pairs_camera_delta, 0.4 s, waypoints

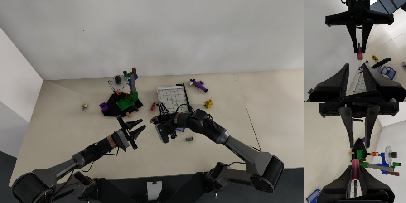R 14 83 791, -65 7 76, -39 -89 -25, 12. L -48 101 794, 84 -48 25, 41 87 27, 25. Camera 992, 0 -53 -85

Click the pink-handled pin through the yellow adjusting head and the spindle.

R: position x=+0 y=+0 z=+0 grip=-12 | L: position x=+14 y=+2 z=+4 rotation rx=-4.6 ry=+1.2 rz=+1.5 grip=-1
